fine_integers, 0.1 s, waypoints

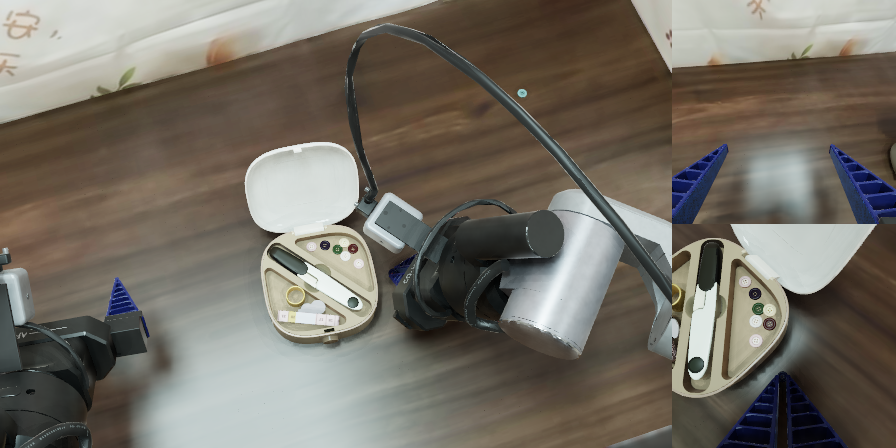R 389 -110 12, 41 35 -84, 64 -77 0, 10. L 439 218 115, 81 -13 -57, -14 -99 2, 103. Camera 153 38 881, 34 -11 -94, -31 -95 0
38944,-11043,1177,-26725,-9732,-7807,976,43944,21798,11470,27027,-1820,14176,10340

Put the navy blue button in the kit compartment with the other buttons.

39301,-11194,3578,-27287,-8875,-7650,156,43944,21798,11470,27027,-1820,14176,10340
